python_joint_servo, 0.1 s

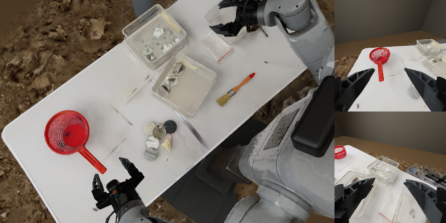R joints -118 -78 125 -135 -3 50 47, 359 -323 240, 79 16 -59, 24 -97 5, 79. L joints 120 -77 -122 -131 0 42 -49, 359 289 226, 78 -28 -56, -35 -94 -2, 77. Camera 204 206 1060, 13 -19 -97, -82 -57 0
right.servo_j([-2.057, -1.357, 2.187, -2.351, -0.044, 0.867, 0.826])
right.gripper.move(0.079)
left.servo_j([2.089, -1.338, -2.124, -2.294, -0.001, 0.739, -0.848])
left.gripper.move(0.077)

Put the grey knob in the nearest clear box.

left.servo_j([2.147, -1.278, -2.093, -2.253, 0.029, 0.584, -0.890])
left.gripper.move(0.070)
